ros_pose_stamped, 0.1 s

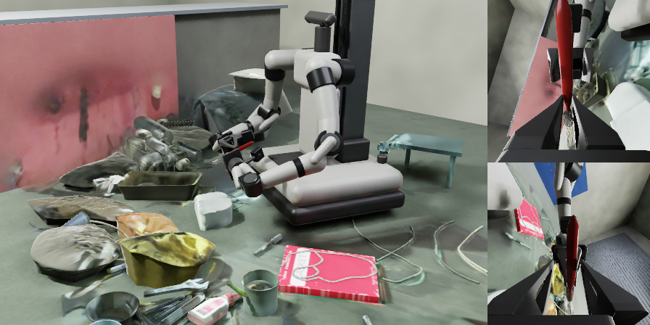R 336 34 274, -4 100 1, 35 0 94, 46. L 375 46 264, 0 -100 1, -34 -1 -94, 14. Camera 911 1700 876, -32 -88 -34, -94 34 0
right_pose: {position: {x: 0.3357, y: 0.0341, z: 0.2736}, orientation: {x: -0.111, y: -0.693, z: -0.698, w: 0.141}}
right_gripper: {position: 0.0456}
left_pose: {position: {x: 0.3754, y: 0.0460, z: 0.2640}, orientation: {x: 0.121, y: -0.692, z: 0.701, w: 0.125}}
left_gripper: {position: 0.0140}

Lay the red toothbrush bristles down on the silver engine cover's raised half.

right_pose: {position: {x: 0.3376, y: 0.0332, z: 0.2745}, orientation: {x: -0.109, y: -0.695, z: -0.697, w: 0.138}}
right_gripper: {position: 0.0450}
left_pose: {position: {x: 0.3759, y: 0.0469, z: 0.2639}, orientation: {x: 0.122, y: -0.693, z: 0.700, w: 0.120}}
left_gripper: {position: 0.0000}
